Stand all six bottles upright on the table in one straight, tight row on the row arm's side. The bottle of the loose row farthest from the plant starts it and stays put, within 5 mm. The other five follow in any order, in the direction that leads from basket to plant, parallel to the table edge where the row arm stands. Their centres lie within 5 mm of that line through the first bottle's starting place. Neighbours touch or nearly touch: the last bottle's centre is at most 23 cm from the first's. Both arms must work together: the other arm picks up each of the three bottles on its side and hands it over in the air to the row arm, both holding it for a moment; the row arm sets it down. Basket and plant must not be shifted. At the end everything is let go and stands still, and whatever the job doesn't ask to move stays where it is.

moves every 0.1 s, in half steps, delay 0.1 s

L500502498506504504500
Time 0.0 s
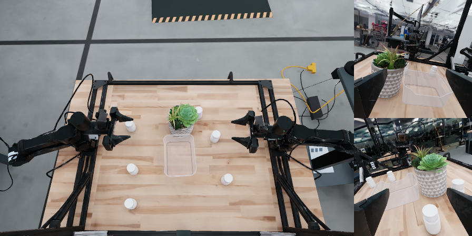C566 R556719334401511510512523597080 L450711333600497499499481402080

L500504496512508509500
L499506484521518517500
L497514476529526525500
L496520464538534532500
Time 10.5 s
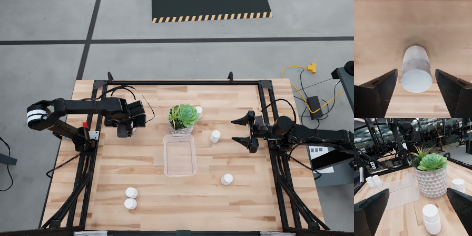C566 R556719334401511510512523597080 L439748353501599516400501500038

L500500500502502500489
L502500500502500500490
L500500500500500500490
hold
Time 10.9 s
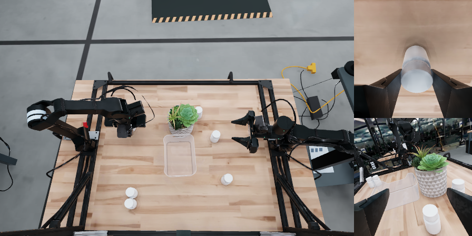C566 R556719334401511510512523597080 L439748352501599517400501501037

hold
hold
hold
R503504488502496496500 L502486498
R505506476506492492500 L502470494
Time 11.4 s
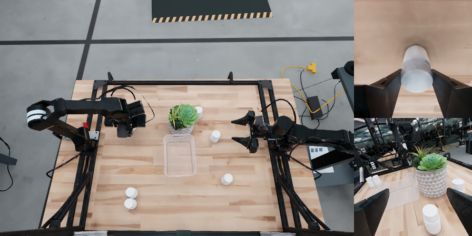C566 R556719333401511509512523597080 L439748353501599516400501501037

R508508456508488490500 L506460470
R511512444509486488500 L505458448
R514518429511484487488 L512468415
R514520421513484487488 L513478393
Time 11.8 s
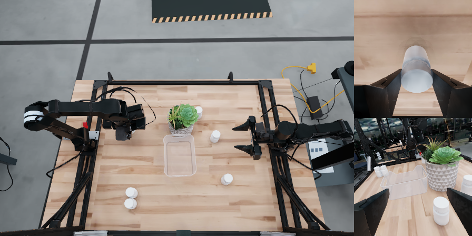C566 R558721324402518501504516599078 L440740345501599517400500501037

R517530401515482483492 L516486379498498500490
R519536393515480481500 L516492373
R516542387515478483500 L519500369
R509552392515478481500 L519504369498500500490
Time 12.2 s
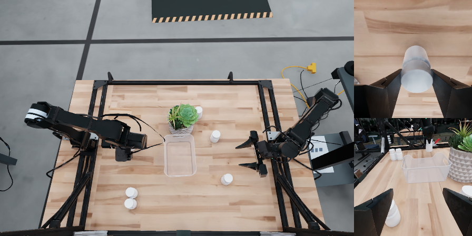C566 R561729301406532488489505599069 L444738317501598517400501500037

R500556416513482485500 L516506377
R491552445508490490500 L516508383
R487538475504494494500 L513510405498500500490
R491526490 L510512422
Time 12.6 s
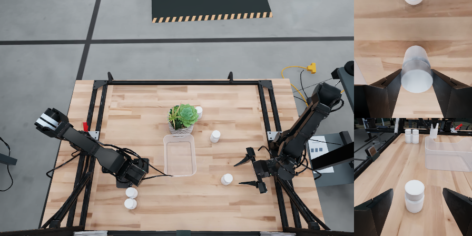C566 R560739289410541483481500598069 L447740294502599517400502500037

R494512500 L507512448
R500506500 L502512466
L501508486
L500504494
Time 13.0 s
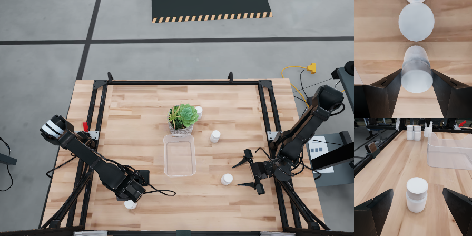C566 R560741289411542483481499598069 L448742287501599517400501501037

hold
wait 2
R492514500 L500508492500498502490
R488528497 L501514486
R478542497 L501520482
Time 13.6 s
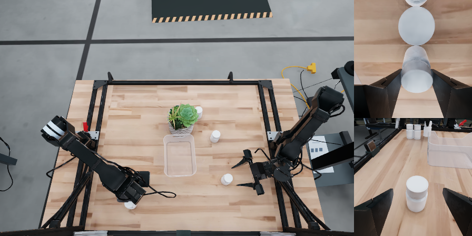C566 R559742289411542483481499598069 L448744286501599517400501500037

R472556497 L501522482
R470556496 L501520488
R472550495 L500516494500500502490
R480536495 L498510498500500502518
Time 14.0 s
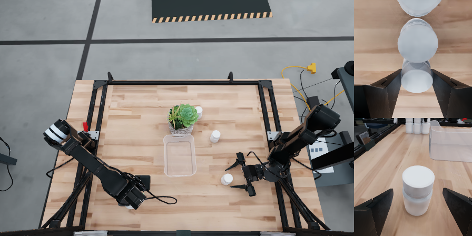C566 R553754288411542483481499598069 L448748283500599517400500500037

R486522495 L500502498500500500518
R494510496500500500460 L500502498500500500514
R498504498500500500460
R498500498500500500473
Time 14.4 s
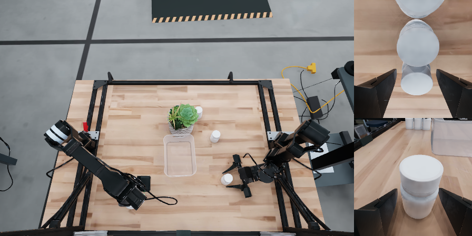C566 R551757287411542483481499598042 L448748283500599517400500500054

R500500500500500500488
R500502500500500500488
R500500500500500500488
hold
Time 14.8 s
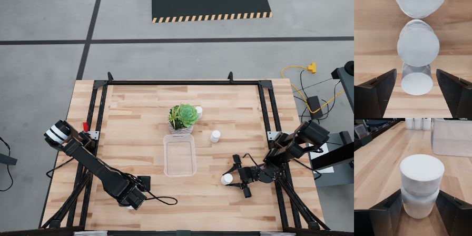C566 R551757287411542483481499598042 L448748283500599517400500500054

R500490500 L500482500500502500500
R498480500500498500490 L500466500
R490460499 L504438500500510500500
R482442499498496502490 L506418500500516500500
